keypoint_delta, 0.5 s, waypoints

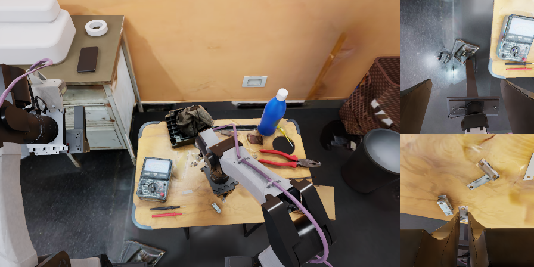R 75 802 229, -1 100 0, 92 1 39, 9. L -311 544 270, 0 89 46, 100 -3 4, 87. Camera 847, 1 87 49, 100 -1 0

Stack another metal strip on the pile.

R479492473510500506488500508 L500500500
